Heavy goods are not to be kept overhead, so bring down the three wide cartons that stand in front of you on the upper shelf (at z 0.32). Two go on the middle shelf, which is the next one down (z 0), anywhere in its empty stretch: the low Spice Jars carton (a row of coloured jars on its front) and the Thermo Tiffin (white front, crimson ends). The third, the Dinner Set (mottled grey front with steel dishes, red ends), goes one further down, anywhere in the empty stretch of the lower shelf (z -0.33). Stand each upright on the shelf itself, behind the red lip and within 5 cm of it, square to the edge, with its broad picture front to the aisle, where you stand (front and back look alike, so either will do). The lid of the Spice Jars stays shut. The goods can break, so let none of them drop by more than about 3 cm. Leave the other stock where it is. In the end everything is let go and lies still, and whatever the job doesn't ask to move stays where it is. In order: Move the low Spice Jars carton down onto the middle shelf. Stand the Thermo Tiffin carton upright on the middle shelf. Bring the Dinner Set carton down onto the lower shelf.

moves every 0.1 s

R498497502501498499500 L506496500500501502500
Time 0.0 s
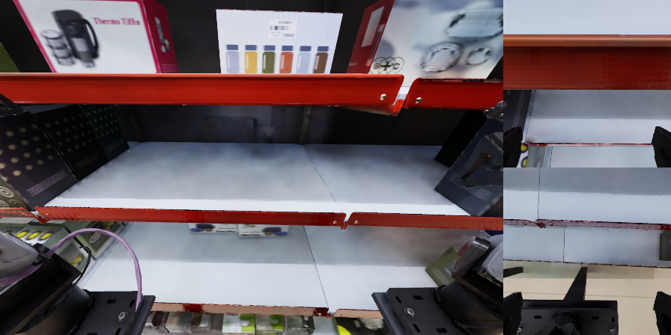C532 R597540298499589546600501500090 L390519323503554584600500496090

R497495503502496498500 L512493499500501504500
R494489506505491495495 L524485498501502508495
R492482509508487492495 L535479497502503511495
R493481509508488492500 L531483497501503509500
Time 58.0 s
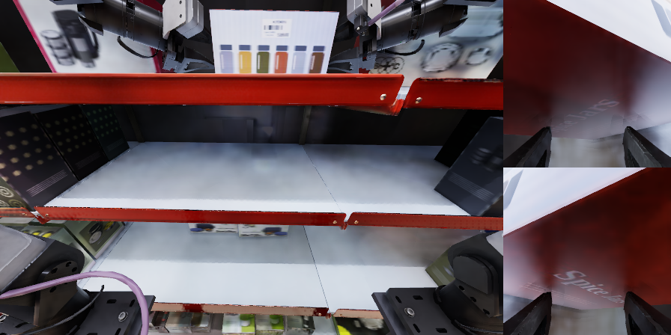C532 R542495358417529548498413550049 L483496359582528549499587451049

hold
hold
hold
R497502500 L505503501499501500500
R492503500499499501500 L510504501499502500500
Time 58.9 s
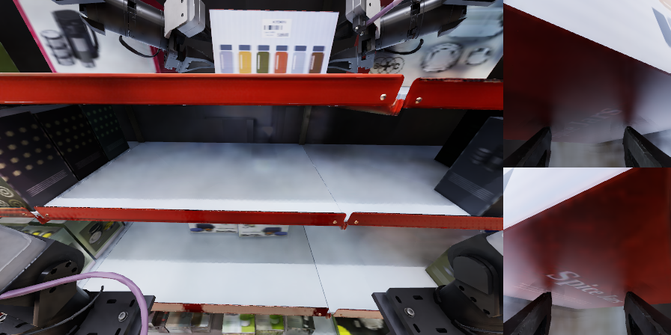C532 R542495359418529549499413549049 L484495359583527549499588452049

R471472472507482507500 L526472478508519494500
R471463468508481507500 L526463474509520494500
R471457466507481507500 L525457472509520494500
R471452464507481507500 L524453470508520494500
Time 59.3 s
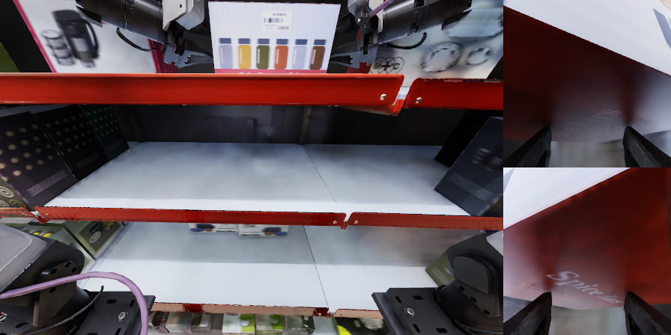C532 R542491358418528550499412548049 L484491359583527549499588452049

R471452462506481507500 L523453467507520494500
R471455461504481506500 L523455466506520494500
R472457457504481506500 L523457461506521494500
R473457453505481507500 L523456458507522493500
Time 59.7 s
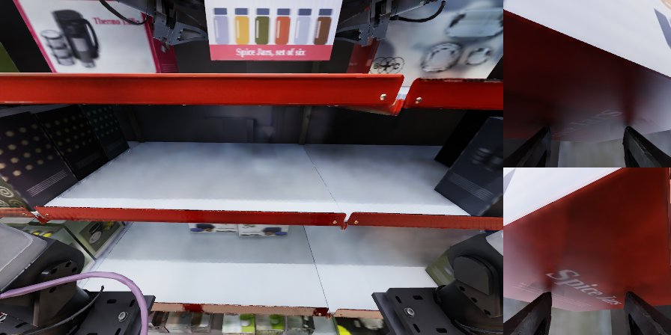C532 R541482355417526549499411546049 L483482356583526549500589454049

R474465450504480507500 L523463454506523493500
R475470446504480507500 L523469451506523493500
R475472441504481507500 L522472446506522493500
R476472438505481507500 L521471443507521493500
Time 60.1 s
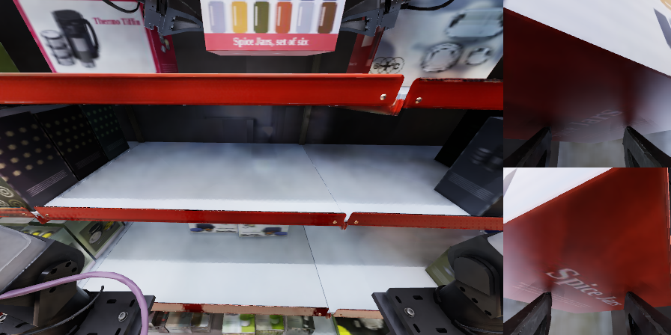C532 R540478350416525548500412547049 L482479351583526548499588453049

R478475435505483506500 L520474439507520493500
R480482436503484506500 L521479438506519493500
R482488438501486505500 L521484437504518494500
R483490440500487505500 L520486438503517494500
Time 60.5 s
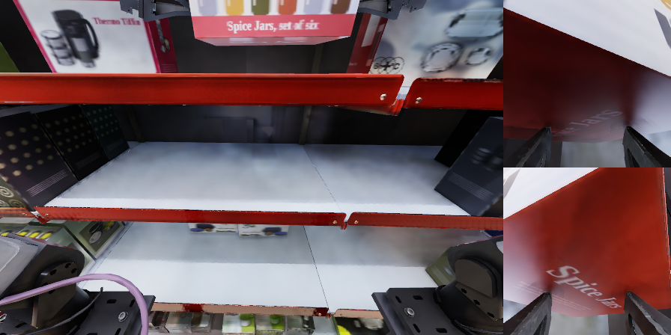C532 R539475336415524548500410544049 L481477338585524548500589455049

R483490440500488505500 L518486439502516495500
R483491440500488505500 L517487441502514495500
R484490441500489506500 L517487443502513495500
R485490443500490506500 L516488446502511494500
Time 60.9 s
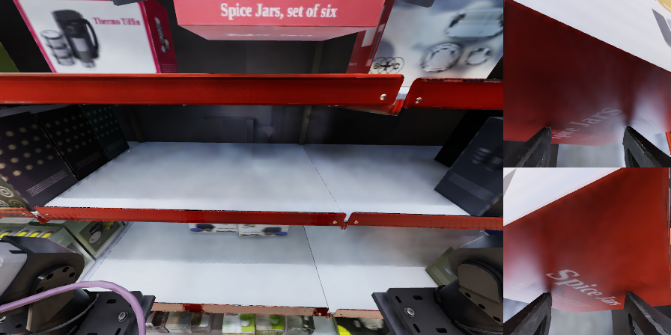C532 R539475322416524549500410544049 L481475322585524547500589455049

R485489448499493506500 L515488452502508494500
R486488454499496507500 L513486457502505494500
R483488460498497508500 L516489466500503493500
R481490465498498510500 L519490471500501492500
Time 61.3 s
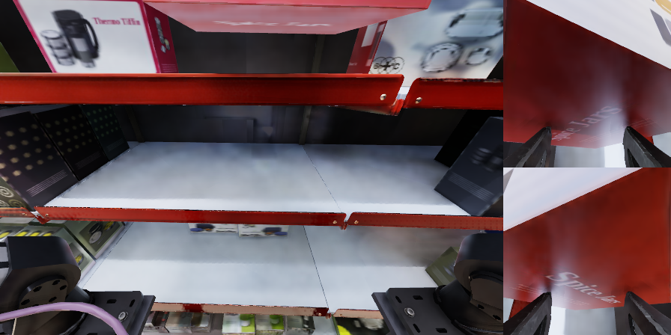C532 R538475307417525551500410544049 L480475306585523547501589455049

R477491465499493511500 L523492473501505491500
R474491465500489514500 L526491474502509489500
R473496471501486515500 L527496480503512488500
R473499475503484515500 L528500483505514487500
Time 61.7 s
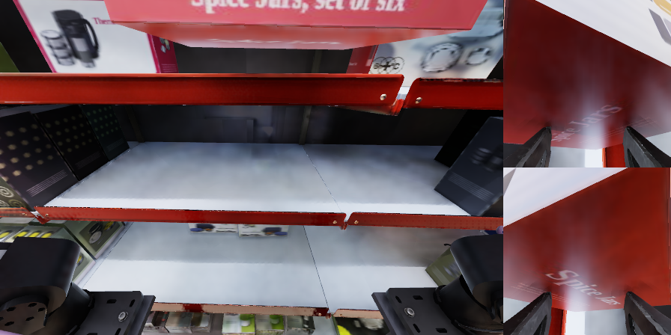C532 R538480298416525548500411546049 L480480298586524545500588453049

R474505481505483516500 L528505487507514486500
R476507482506482517500 L526507488509515485500
R477508483507482517500 L525508488509516485500
R477505481508481518500 L523507488510516484500
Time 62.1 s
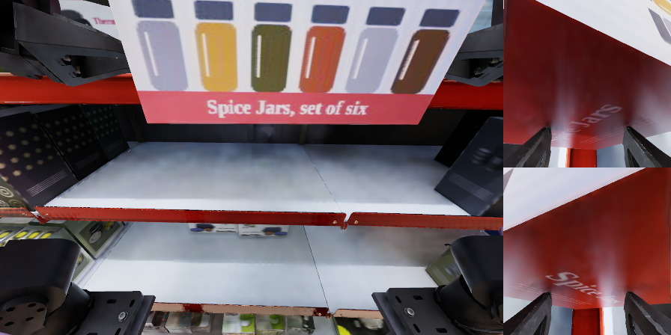C532 R538497299417527549500412548049 L480497298586525545499588452049

R477490478509480518500 L523491486510517484500
R478488477510479519500 L522490484511518484500
R480489477510479519500 L521490483512518483500
R479487476510479518500 L521488482512518484500
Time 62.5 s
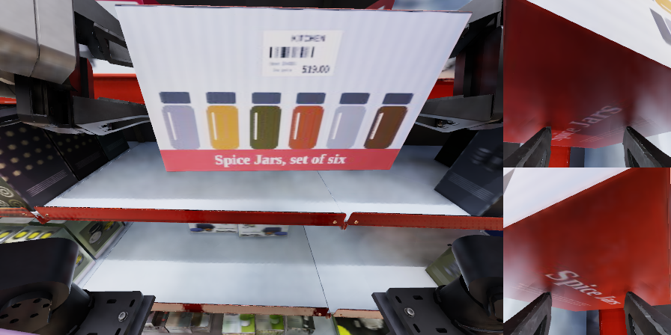C532 R538509299417527549500412548049 L480509299586525545500588452049

R480491476510480518500 L520491482512518484500
R481492477511480518500 L519491482512518484500
R481488477510480518500 L519488482512518484500
R482491477510480517500 L518490482512518485500
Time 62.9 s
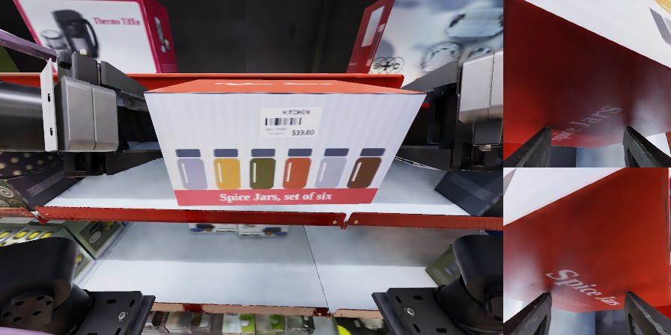C532 R538520300416526548500412548049 L480520300586525545500588452049

R482491477511480518500 L517491481513518484500
R482487476511480518500 L517487480513518484500
R482489474512478517500 L518489478514521484500
R481489472514475518500 L519488476516523484500
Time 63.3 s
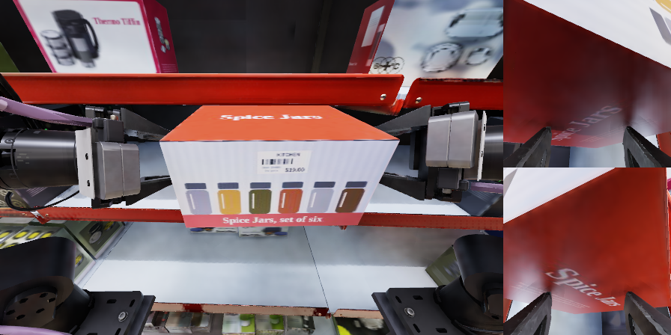C532 R538530300416525547500412547049 L480531301586524544500588453049

R480492475516471517500 L520491478517527485500
R479492477516468516500 L521490479518531486500
R480483484518468515500 L520481487520531486500
R481478488520469515500 L518477492521530487500
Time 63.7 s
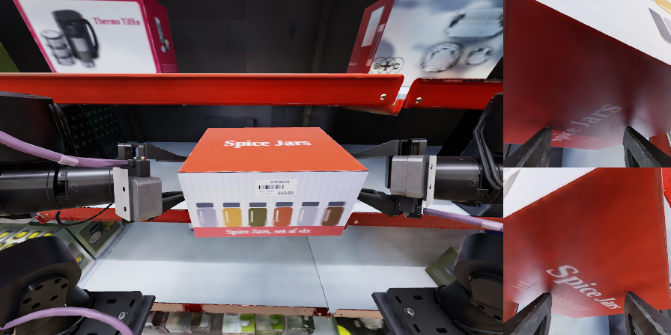C532 R538541305413524544500412547049 L480542306588522542500588453049

R483476493521471514500 L517474495522529488500
R484475496522472513500 L517474497523528489500
R484474499522474512500 L516473499524527489500
R484474503523476511500 L514474503524525490500
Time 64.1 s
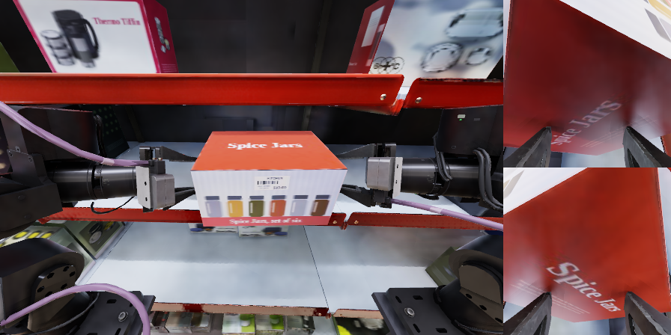C532 R538546314411521541500411546049 L480546315590520538500589454049

R482473505523478511500 L513475506524523492500
R481472508522479510500 L513474509524522493500
R480475509521480509500 L513477511522521493500
R479476509520480509500 L514480512521521494500
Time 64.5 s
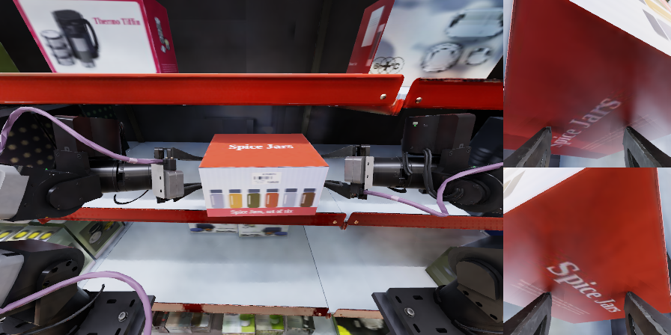C532 R537551324410521539500411546049 L479551324591519537500588453049

R478477511519480508500 L514479514520520494500
R478474513520481509500 L514478516521519494500
R476473516519483508500 L514478519520518495500
R475476516517485507500 L515482520517516496500
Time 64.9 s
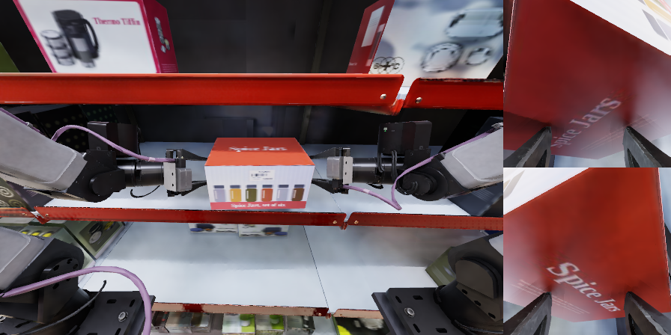C532 R536557334411522539500412548049 L479557335591520536500587452049

R474476515515488505500 L515484519515515497500
R474477515515490504500 L517485519514515497500
R474480512515492504500 L519487516514514498500
R472483510515493504500 L520490513514512498500
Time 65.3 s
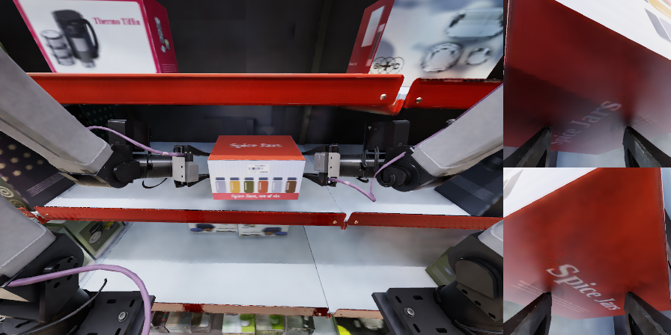C532 R535560346413523545501412547049 L478560347590522538499588453049

R472487502515494504500 L520495506514509499500
R473489497515494504500 L520499501514507499500
R473490492515494504500 L521501498515506499500
R474492489515494505500 L523503494514506499500
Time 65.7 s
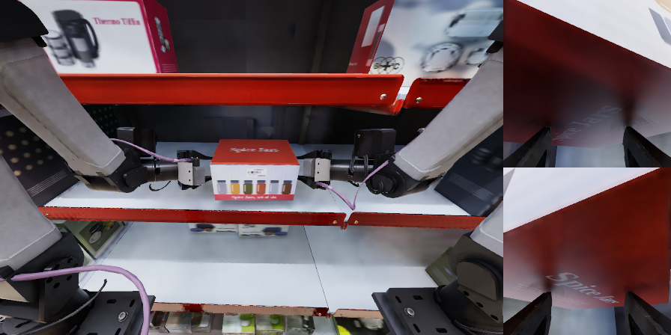C532 R535567351419526553501411545049 L477567352586524546499589455049

R476500485511493504500 L522510489510506500500
R477504484507492504500 L521512487506507499500
R481505484504492503500 L516511488503507499500
R484503484502492502500 L513508489501506499500
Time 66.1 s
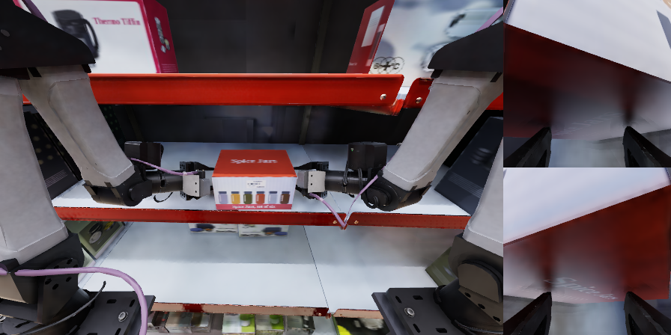C532 R535575351423529557501411546049 L477575352582528550498588453049

R488506484498493501500 L512508488499506500500
R489509483496493501500 L511510487497506500500
R494511486495495500500 L506511490497504500500
R498512488495497499500 L503512493496502501500
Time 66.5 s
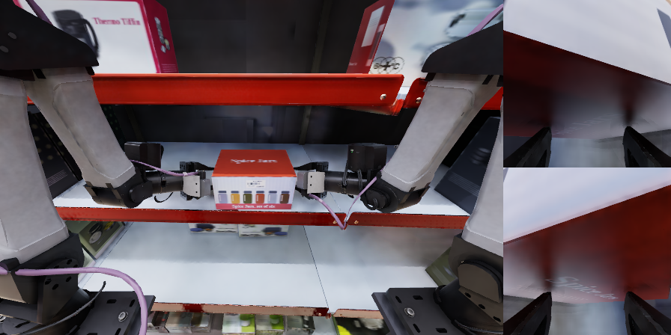C532 R535575351423528557501411545049 L477575352581528551498589454049

R500512490494499499500 L500513494496501502500
R502513490494499498500 L499513495495500502500
R504512491494500498500 L496512496495500502500
R507512492494500499500 L494512496495500502500
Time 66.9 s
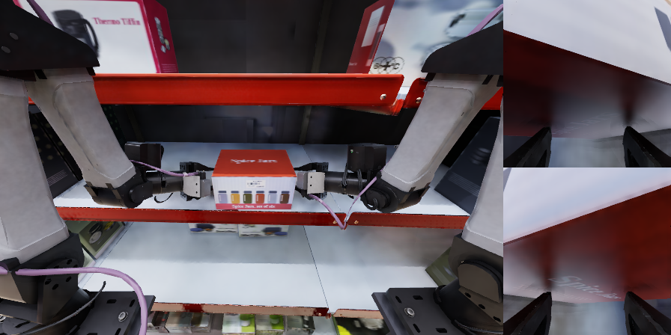C532 R535576351423529557501411546049 L476576352581529551498588453049

R509510493495500499500 L493510497496500502500
R509508493496500499500 L491508498
R508508492496500499500 L494506498
R504507491496499499500 L497504497
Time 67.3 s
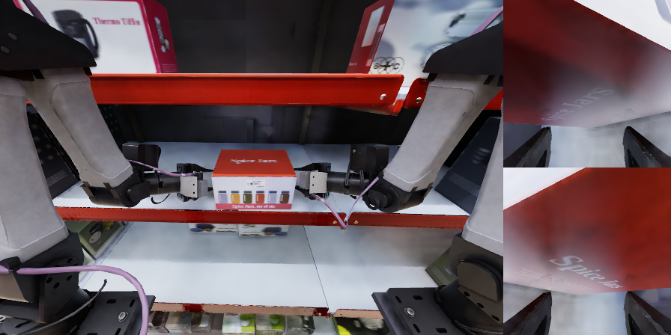C532 R537576351425530559502412547049 L474577353579530552498587452049

R502507490496498499500 L500503496
R501506491497498499500 L501502496
R501505491497498499500 L501502497
R501504491497498500500 L501502497
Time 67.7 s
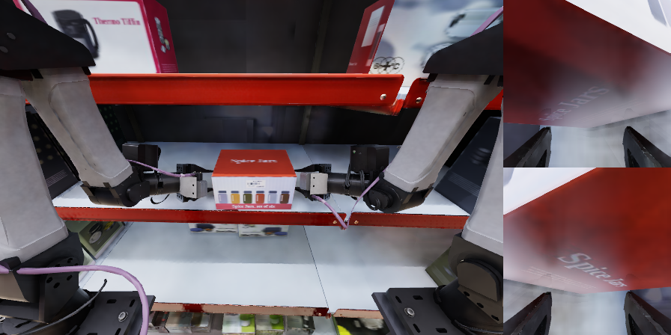C532 R537577351425531558501412548049 L474577352580531552498587451049

R500503492 L501501498
R500501496
hold
hold
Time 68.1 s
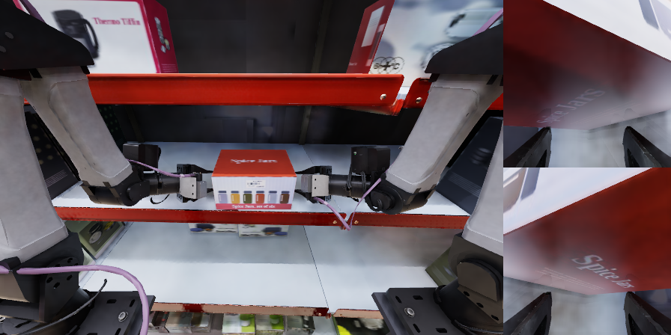C532 R537578349424532556501414550049 L474578352581531550497587451049

hold
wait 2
R500506500493502498500 L498494495500499500500
R500511499486503497500 L496487491500498500500
R500509501483504497508 L492478482499497500500
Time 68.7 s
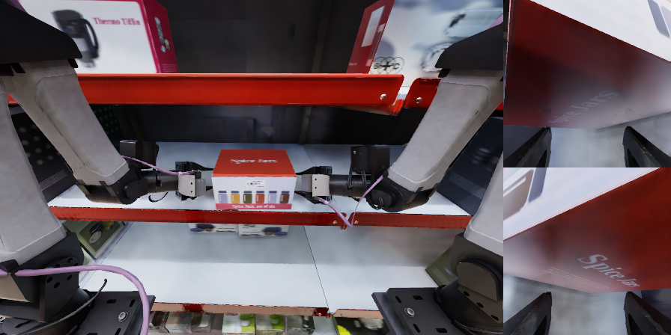C532 R538578348424536554500416555051 L473574351580530551497588453049

R500506505482505497508 L489475474496497501500
R499506505482505497505 L488480471494497501500
R498506503482505497507 L486484469493497501500
R498506502483505497507 L484492466491497500500
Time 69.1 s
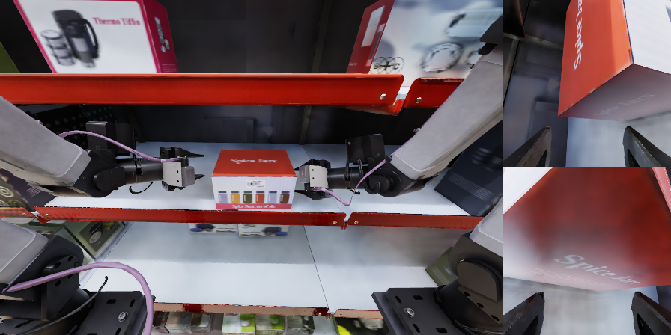C532 R537577350426544552500424565061 L469559345578526556499591459049

R498504501483504497500 L482494463491498500500
R499504502487504497500 L488502471491499499500
R497501503490503498506 L489503471492500499505
R496499504491503498506 L488502470493499498505
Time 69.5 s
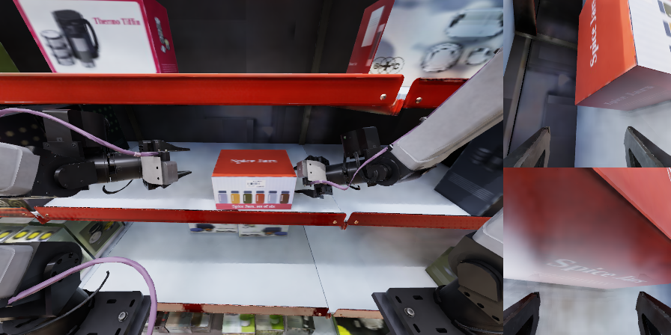C532 R537578350428551548500432573067 L463552338576525560501592461052

R495495507492503498500 L483495467496498497500
R495493508495503499500 L489495473497499497500
R493494508497503500500 L492496474496499497500
R491496507498503500500 L491494475495499496500
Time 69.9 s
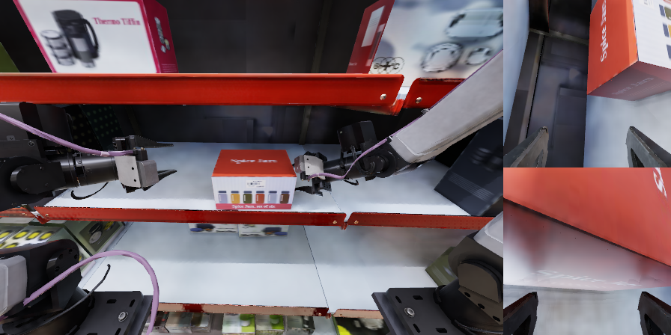C532 R536576351429553547501435576069 L457547331574521565504594466054

R488495510500503500500 L486481474500496496500
R490494511 L492483480500498497500
R486493510502502501500 L496480481500499496505
R480492507502500503500 L496478482499498495505
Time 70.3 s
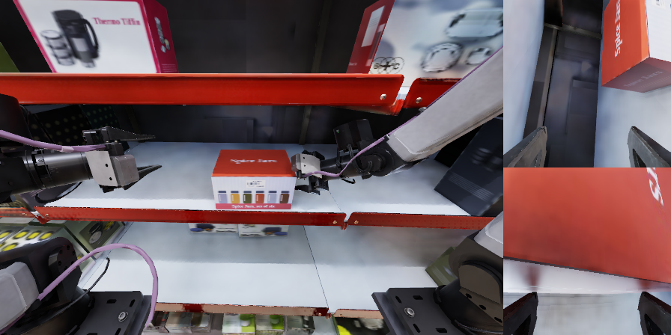C532 R534575352430554548501435576069 L453539326569516570507596472057

R473489506502498504500 L491467481502495496500
R476489507503498505500 L495474486501497497500
R472488508503498505500 L497475488501498497500
R468489508503499505500 L496474490501497496500
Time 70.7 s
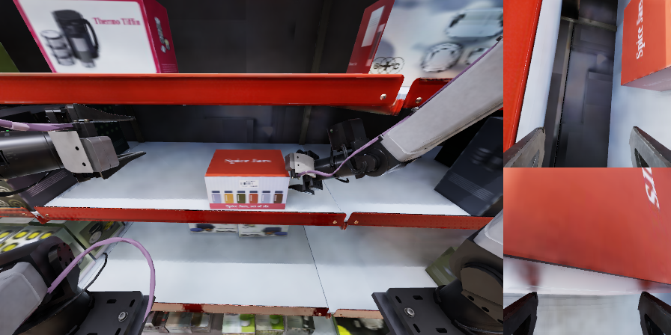C532 R529575352429553547501435576069 L449529322564511576509597478058

R462488508503500505500 L492464490503494497500
R468488508504500504500 L495471492502496498500
R467489508503501504500 L495471494501497498500
R465491508503501504500 L492472497501497497500
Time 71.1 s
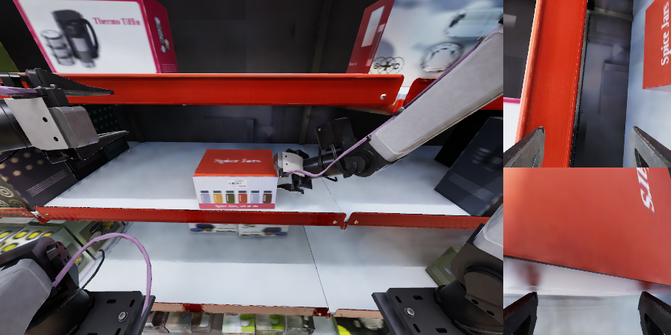C532 R523574351428552546501434575069 L447518320559508580509598484058

R458492507502501504500 L486465500501494497500
R465492506502501504500 L490475501500496496500
R465492505502501503500 L489475502500497497506
R464493505502501503500 L484474505500496497506
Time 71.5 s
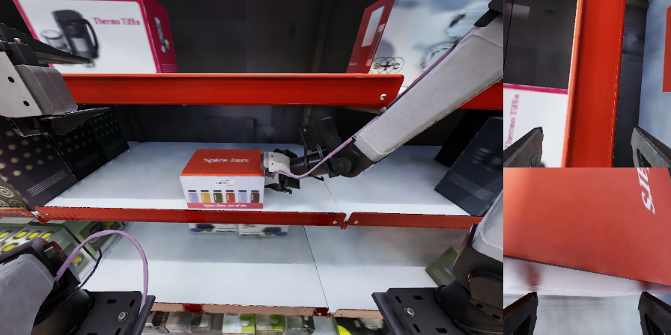C532 R513574352429552547501434575069 L442507320553505585509599489062

R457494504502500503500 L477466508500494497500
R464495504501500503500 L482477506500496497500
R464495503501500503500 L480479507500497497500
R463495502501500503500 L476477509500496498500
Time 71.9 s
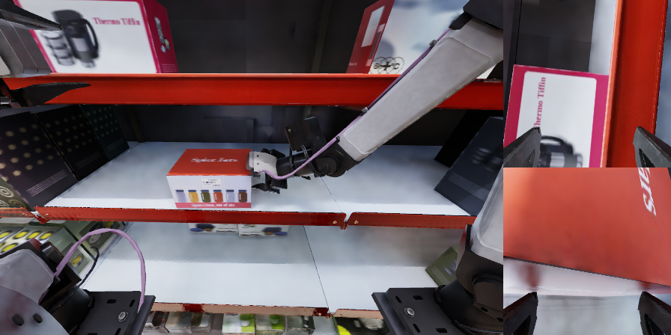C532 R504574352428552546501434575069 L437498322547503588509599492064

R457496502501500503500 L469470512500495499500
R464496501501500503500 L475479510499496498500
R465497500 L473483510499496499500
R464498500 L470484511499496499500
